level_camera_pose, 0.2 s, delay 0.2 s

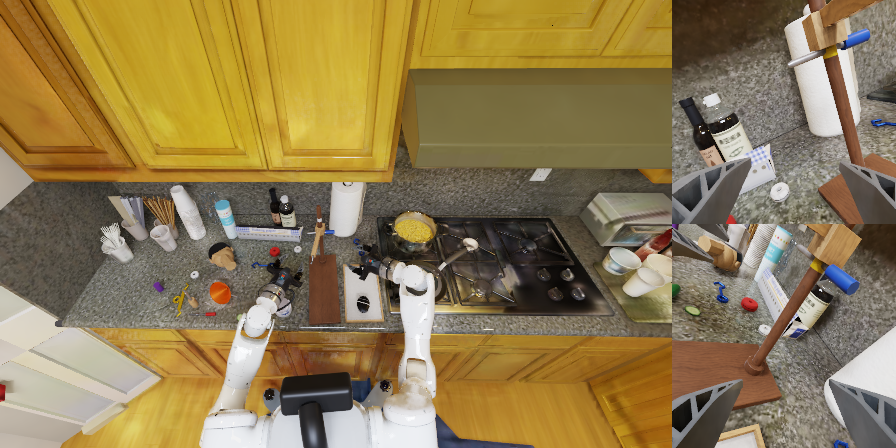R 50 960 702, -74 34 58, 39 -48 79, 61. L -180 958 679, 33 14 93, 87 35 -36, 61. Camera 1111, -1 74 68, 100 1 0
R512740425426534558539452579061 L455739420533514593587535464061

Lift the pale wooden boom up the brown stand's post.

R504723433432550554511434574060 L459733422547502588565567464060
